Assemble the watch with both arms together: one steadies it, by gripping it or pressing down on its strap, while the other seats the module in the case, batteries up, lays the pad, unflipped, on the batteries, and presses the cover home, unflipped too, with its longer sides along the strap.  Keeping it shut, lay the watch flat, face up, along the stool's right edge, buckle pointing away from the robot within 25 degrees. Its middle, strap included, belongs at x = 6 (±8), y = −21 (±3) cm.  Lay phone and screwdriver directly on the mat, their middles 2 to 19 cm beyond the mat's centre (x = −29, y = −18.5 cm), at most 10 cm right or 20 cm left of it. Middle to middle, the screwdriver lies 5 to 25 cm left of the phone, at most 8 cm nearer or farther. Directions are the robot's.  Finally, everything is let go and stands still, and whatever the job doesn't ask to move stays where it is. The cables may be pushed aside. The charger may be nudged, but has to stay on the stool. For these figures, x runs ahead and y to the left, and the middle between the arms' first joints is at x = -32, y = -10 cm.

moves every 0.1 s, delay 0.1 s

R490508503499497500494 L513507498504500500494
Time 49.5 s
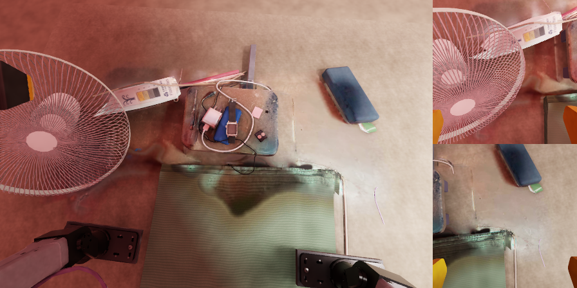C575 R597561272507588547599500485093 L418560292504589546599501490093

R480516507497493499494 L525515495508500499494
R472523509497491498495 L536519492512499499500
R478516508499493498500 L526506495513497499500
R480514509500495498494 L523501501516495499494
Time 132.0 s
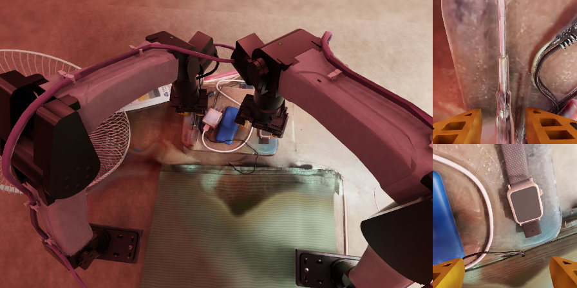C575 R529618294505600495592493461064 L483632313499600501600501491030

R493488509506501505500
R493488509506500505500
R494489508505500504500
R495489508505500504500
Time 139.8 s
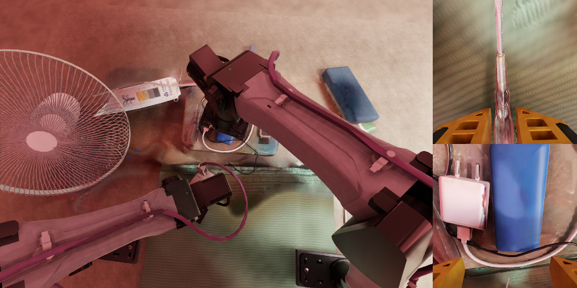C575 R505620295494599509594509466064 L482646246497600500585503447015

L504501500
L504501500
L504501500
L504501500
L502500500501500498490
L501499500
L501499500501500498522
L501499500500500498522
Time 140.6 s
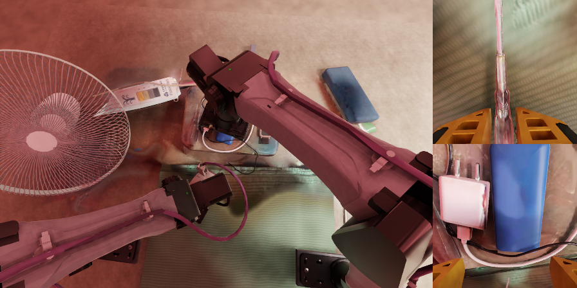C575 R505620295494599509594509466064 L482646246497600500585503447017

L501499500500500498517
hold
hold
L501498501
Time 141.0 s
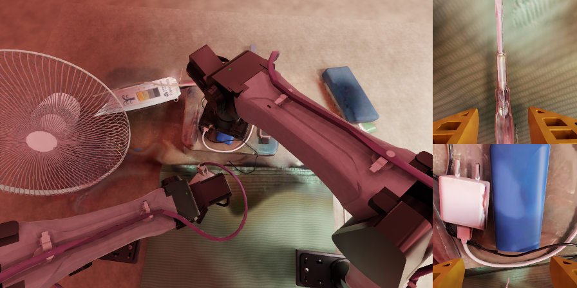C575 R505620295494599509594509466064 L482646246497600500585503447036

R501509499498500498500 L506487503502500494500
R502517499496500497500 L511475505504500490500
R503523498495500496500 L517465507506500485500
R504525497494500495500 L522457510507500483500
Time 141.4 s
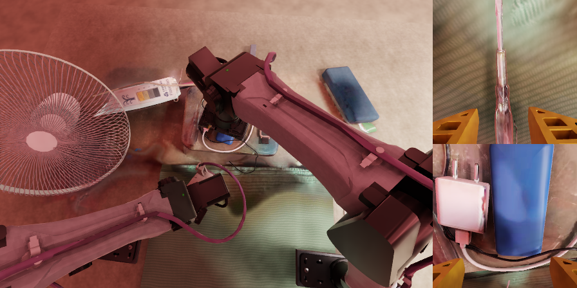C575 R505623296495600507594507466064 L483644247501600502585500447036

R504521496495500496500 L516457510507499484500
R504517496496500496500 L509459510506499486500
R505512495496500497500 L491463511503498493500
R504510496497500497500 L475466510500497499500
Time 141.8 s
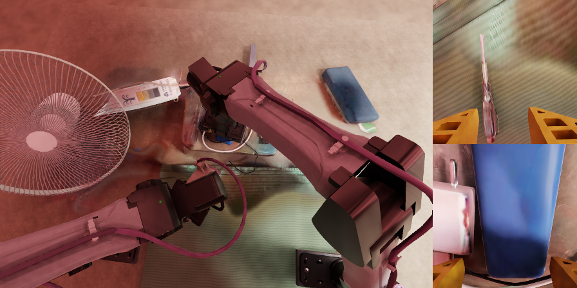C575 R505630295499600503594502466064 L488632249518598508584489447036

R504509496497500498500 L461470511498495505500
R504508496497500498500 L456471508497496507500
R504508496497500498500 L455470506496497508500
R504508496497500498500 L456468506496498508500
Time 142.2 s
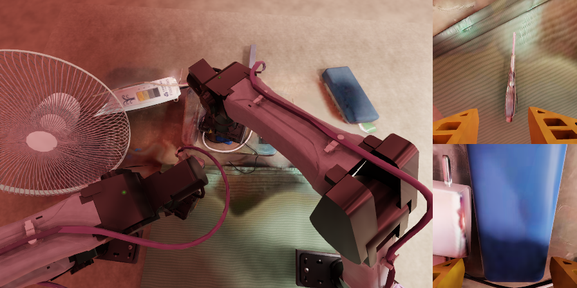C575 R505631295499600502594501466064 L478625253515599508588490454036

R505507496497500498500 L469473504497500505500
R505506496 L470471505498500504500
R504502497 L468470505498500505500
R504501497 L464467508498499505500
